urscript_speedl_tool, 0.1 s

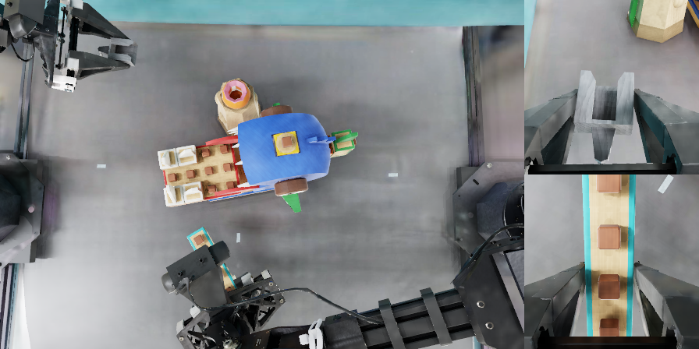R -53 636 -114, -14 97 21, 86 1 51, 31. L -234 599 277, 87 50 -2, -3 1 -100, 36. Camera 721, 0 99 12, 100 0 0

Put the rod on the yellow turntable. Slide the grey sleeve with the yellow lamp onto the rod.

speedl(in_tool([0.038, 0.015, -0.109, 0.21, 0.00, -0.47]), a=5) # right
rq_move(255) # right
speedl(in_tool([0.083, 0.041, -0.082, 0.57, 0.16, 0.08]), a=5) # left
rq_move(255) # left
